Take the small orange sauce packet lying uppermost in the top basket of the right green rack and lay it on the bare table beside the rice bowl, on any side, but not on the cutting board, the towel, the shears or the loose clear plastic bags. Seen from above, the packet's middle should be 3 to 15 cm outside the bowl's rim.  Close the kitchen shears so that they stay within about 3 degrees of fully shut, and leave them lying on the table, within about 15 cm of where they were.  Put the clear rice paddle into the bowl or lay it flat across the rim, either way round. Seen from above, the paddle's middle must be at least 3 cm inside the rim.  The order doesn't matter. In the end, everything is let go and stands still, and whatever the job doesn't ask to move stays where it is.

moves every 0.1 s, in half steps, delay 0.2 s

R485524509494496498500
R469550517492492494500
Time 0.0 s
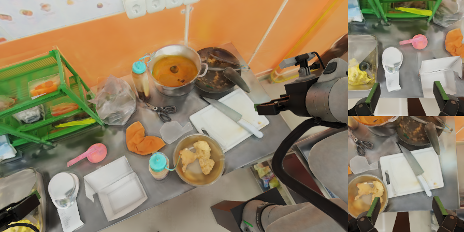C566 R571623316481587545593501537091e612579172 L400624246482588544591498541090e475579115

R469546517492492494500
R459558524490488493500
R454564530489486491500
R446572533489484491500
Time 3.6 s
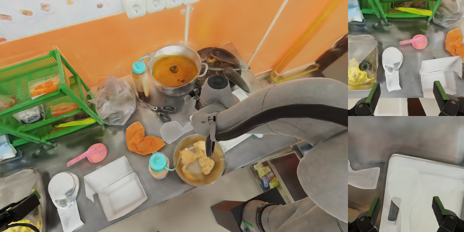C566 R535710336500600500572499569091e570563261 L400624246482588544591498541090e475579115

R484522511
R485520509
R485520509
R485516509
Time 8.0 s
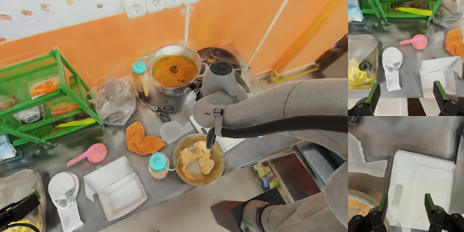C566 R534695336500600498572502569067e576558253 L400624246482588544591498541090e475579115

R496494498
R496496498
hold
hold
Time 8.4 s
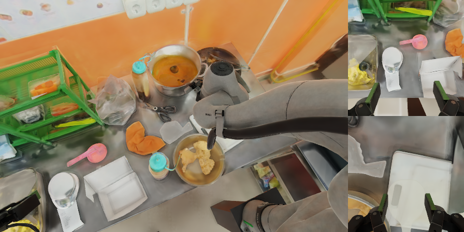C566 R534694337499600499572501569067e576558253 L400624246482588544591498541090e475579115

hold
hold
hold
R499502473497504497490
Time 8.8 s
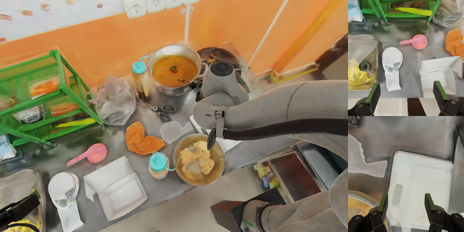C566 R534694336499600500572501569067e576558252 L400624246482588544591498541090e475579115

R495500446493510495490
R494498419490514493490
R493494399488516493490
R495488395488516493490
R496486394488518493490
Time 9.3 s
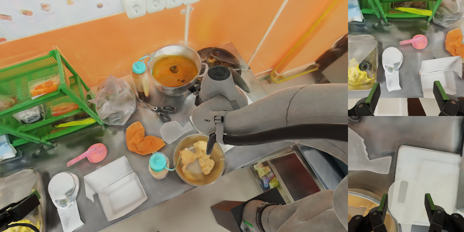C566 R533695328502600496577501564067e577557249 L400624246482588544591498541090e475579115

R498486393489518491490
R498486393489518491490
R499488421492512494490
R498498423490512493490
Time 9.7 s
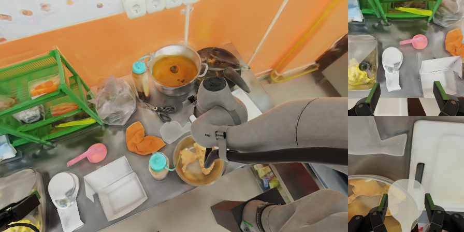C566 R532695313505599490583501556067e579555244 L400624246482588544591498541090e475579115

R497508422488516493490
R495516415486518492490
R491514431489514495490
R490522448490510498490
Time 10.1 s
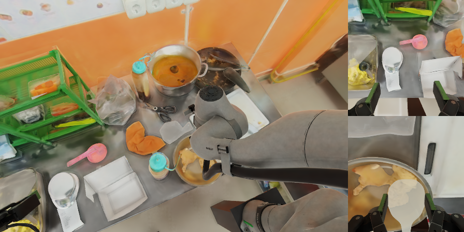C566 R532696302509599487586499551067e581554240 L400624246482588544591498541090e475579115

R488528462491506500490
R488532473490504502490
R485536480492504503490
R481538483492504503490
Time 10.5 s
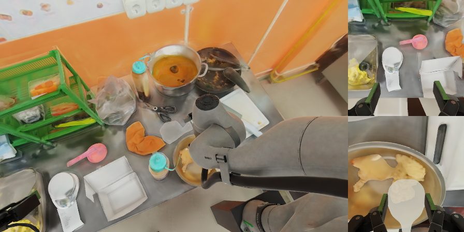C566 R533699296511598484588498548067e580554240 L400624246482588544591498541090e475579115

R480538487492504503490
R480536487493502501490
R479532489493502501490
R479530489495502502490
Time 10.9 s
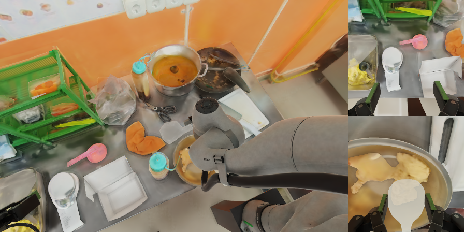C566 R533703295511598483588498548067e578555241 L400624246482588544591498541090e475579115

R478528490495504502490
R480524491494504504490
R482518492494504504490
R483514495494504504490
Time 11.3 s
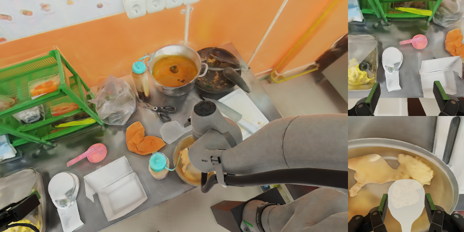C566 R532706294512598482588498548067e577555243 L400624246482588544591498541090e475579115

R483512495494502504490
R483510495495502502490
R482510497495502502490
R484510497
